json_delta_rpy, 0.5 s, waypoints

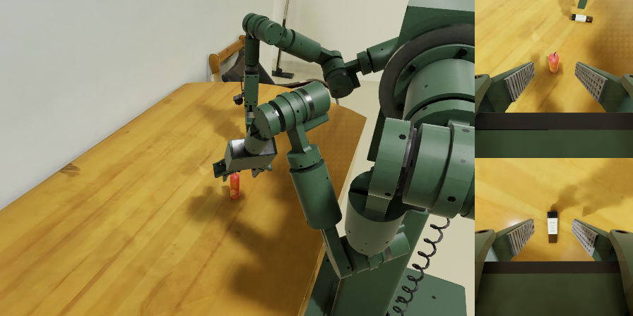R 461 -143 65, 0 0 -100, 43 -90 0, 66. L 371 130 111, 37 -49 -79, -80 -61 0, 69. Camera 76 763 656, 35 -74 -58, -90 -43 0

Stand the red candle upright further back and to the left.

{"right": {"position": {"x": 0.4, "y": 1.4, "z": -12.2}, "rotation": {"roll": 0.0, "pitch": 0.0, "yaw": 0.5}, "grip": 0.70}, "left": {"position": {"x": 5.7, "y": -6.8, "z": -11.2}, "rotation": {"roll": 0.1, "pitch": -0.1, "yaw": 0.1}, "grip": 0.73}}
